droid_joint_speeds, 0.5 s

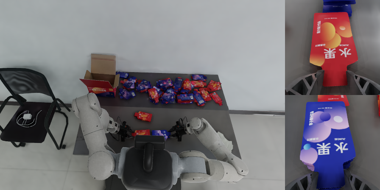R joints -87 -27 65 -104 14 7 63, 300 -171 36, -1 68 -73, 100 1 0, 27. L joints 156 67 -89 -111 -72 -35 -3, 292 105 29, 1 -68 -73, -100 -1 0, 27. Camera -161 28 1243, 56 1 -83, 3 -100 1

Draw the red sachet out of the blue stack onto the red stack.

[0.01, -0.04, -0.03, 0.06, -0.04, -0.04, -0.01, 0.80, -0.10, 0.01, -0.01, 0.17, -0.11, -0.05, -0.34, 0.80]
